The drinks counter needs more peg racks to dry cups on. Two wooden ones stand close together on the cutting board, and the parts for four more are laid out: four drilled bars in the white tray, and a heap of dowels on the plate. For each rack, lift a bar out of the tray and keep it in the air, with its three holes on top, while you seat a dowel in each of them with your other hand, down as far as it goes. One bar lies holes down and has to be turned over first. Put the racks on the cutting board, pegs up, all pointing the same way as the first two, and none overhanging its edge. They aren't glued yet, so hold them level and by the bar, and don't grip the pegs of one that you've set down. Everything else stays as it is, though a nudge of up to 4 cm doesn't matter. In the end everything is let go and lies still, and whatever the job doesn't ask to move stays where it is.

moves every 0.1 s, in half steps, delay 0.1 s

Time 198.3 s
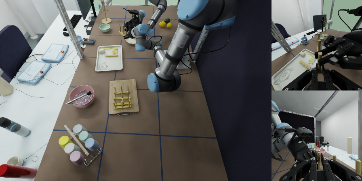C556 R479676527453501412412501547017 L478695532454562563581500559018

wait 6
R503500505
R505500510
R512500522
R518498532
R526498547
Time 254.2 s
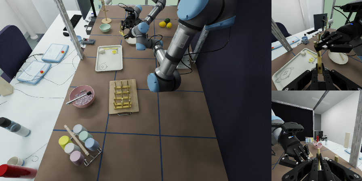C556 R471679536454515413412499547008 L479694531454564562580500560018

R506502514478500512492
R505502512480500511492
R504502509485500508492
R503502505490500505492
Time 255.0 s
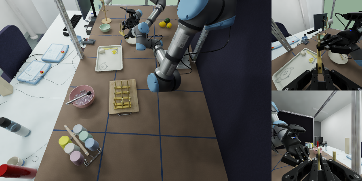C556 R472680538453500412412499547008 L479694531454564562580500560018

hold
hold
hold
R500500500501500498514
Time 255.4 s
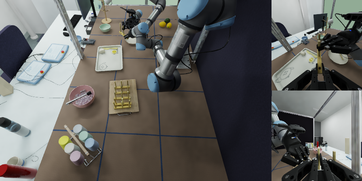C556 R472680538453500412412499547008 L479694531454564562580500560018

R500500500501500498508
R500500500501500498508
R500500500501500498508
hold
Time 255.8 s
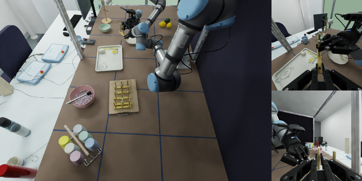C556 R471680538453500412412500547016 L479694531454564562580500560018

hold
hold
hold
hold
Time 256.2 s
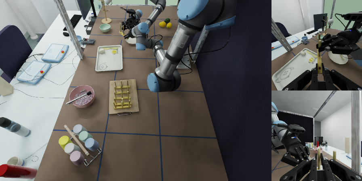C556 R472680538453501412412500547016 L479694531454564562580500560018

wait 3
R504500507
R508500515
R520500537
R530500555
R538512582512494501500
R544524605522488502500
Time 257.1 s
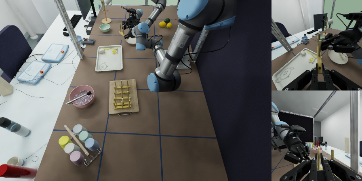C556 R474680542453501412412500547016 L479694531454564562580500560018

R540548614543476504500
R532566618559468505500
R526580616574462505500
R520590616580458505500
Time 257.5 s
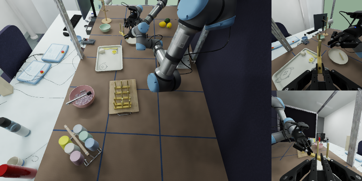C556 R478685555460514409408492539016 L479694531454564562580500560018

R518592618584456504500
R518594618584454504500
R517594620586454504500
R517594620584454504500
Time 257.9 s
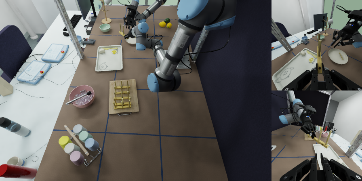C556 R480696568476545414404480517016 L479694531454564562580500560018

R517592620584454504500
R517592620585454502500
R517590620585454502500
R519590620585454502500
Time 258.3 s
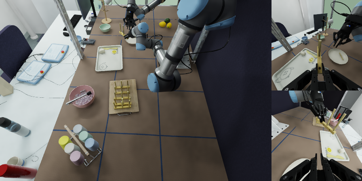C556 R481708583489573432403476490016 L479694531454564562580500560018

R519590620587454503500
R519590620587454503500
R518584616582456503500
R520580608577458502500
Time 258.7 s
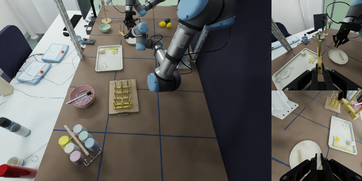C556 R482719597497592461408482465016 L479694531454564562580500560018

R519568593566464501500
R515556577556468502500
R510542557541476502500
R507530542531482501500
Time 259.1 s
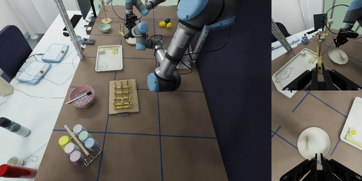C556 R484728609500599489415494448016 L479694531454564562580500560018

R505518524519488499500
R502512513511494499500
R503506505506496500500
hold
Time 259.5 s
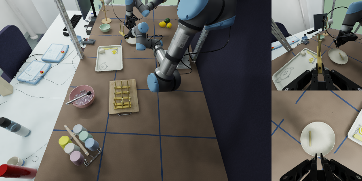C556 R485730613500600499418500443016 L479694531454564562580500560018

hold
R501502496
R501500496
hold
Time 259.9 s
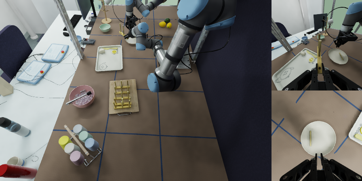C556 R485731613500600500418500442016 L479694531454564562580500560018

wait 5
R509506496
R521514492501500496500
R541526483504500495500
R559538478505500491500
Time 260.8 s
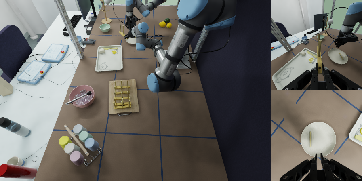C556 R486731612500600500418500442016 L479694531454564562580500560018

R580552469508502488500
R597564462510502486500
R599566462510502486500
R594566463510502486500
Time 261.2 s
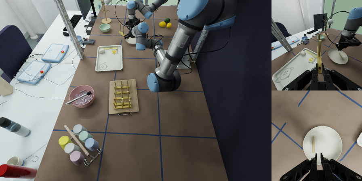C556 R494737608505600503418506442016 L479694531454564562580500560018

R572560473507500490500
R553556484504500493500
R533550493
R519546499
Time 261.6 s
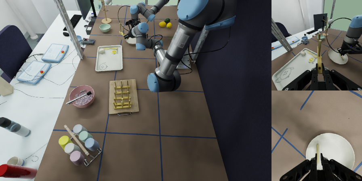C556 R504744604509599506419511443016 L479694531454564562580500560018

R512540503
R507534504
R505528506
R503524505
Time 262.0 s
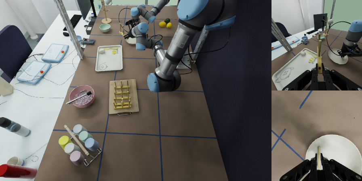C556 R506748604510599506419512443016 L479694531454564562580500560018

R503518505
R501512504
R501508504
R501506504
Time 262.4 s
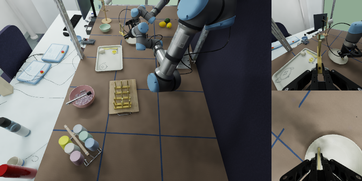C556 R506750604510599506419512443016 L479694531454564562580500560018

R501504504
R501504504
R501504504
hold
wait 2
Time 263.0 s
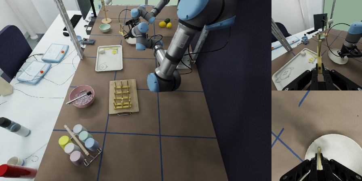C556 R506751605510599506419512443016 L479694531454564562580500560018

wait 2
R501504498
R501508498
R501508498
R501506498
R501504498
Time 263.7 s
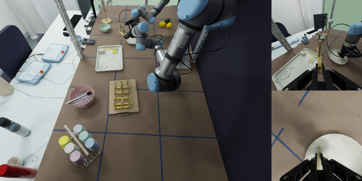C556 R506752605510599506419512443016 L479694531454564562580500560018

hold
hold
hold
R499498498502500501484
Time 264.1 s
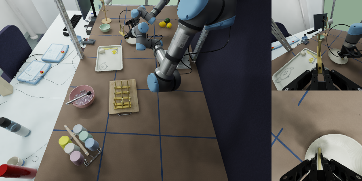C556 R506752605510599506419512443016 L479694531454564562580500560018

R499498498502500501484
R501498498502500501484
hold
R500498500500500500492
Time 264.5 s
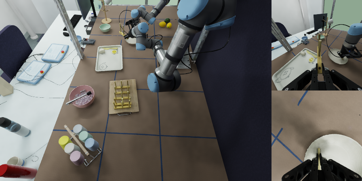C556 R506752605510599507419512443008 L479694531454564562580500560018

R500498500500500500492
R500498500498500499492
R500496500
R500486500
R499476502
R499450502
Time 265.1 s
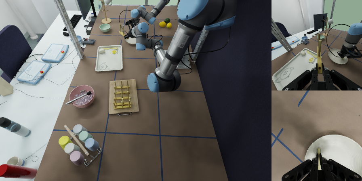C556 R506752604510599507419512443008 L479694531454564562580500560018

R499428502
R497396489490508499492
R492372477478514496492
R486364454460528494492
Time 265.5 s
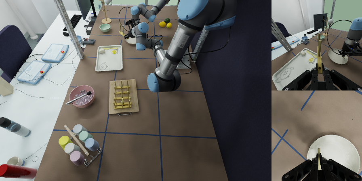C556 R506743604510599505418511443008 L479694531454564562580500560018

R481366436444538492492
R477374422432544490492
R475380415426548491492
R475384414422550490492
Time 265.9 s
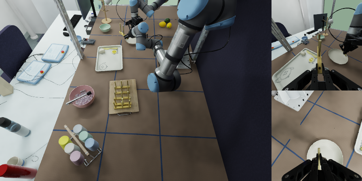C556 R504728596512598482411503454008 L479694531454564562580500560018

R475390415420552489492
R475390415420552489492
R477392416419550487492
R477392416419550487492
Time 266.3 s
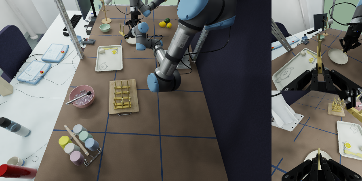C556 R500714585507586449403494476008 L479694531454564562580500560018

R475390415419550487492
R475390415416550488492
R473390415416552488492
R475390414416552488492
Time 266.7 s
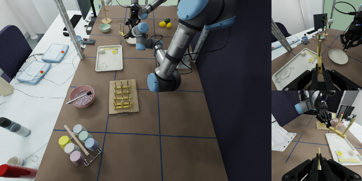C556 R496701574496564423400493499008 L479694531454564562580500560018

R473388413416552488492
R473388413416552488492
R471388414416552488492
R468388411414552487492
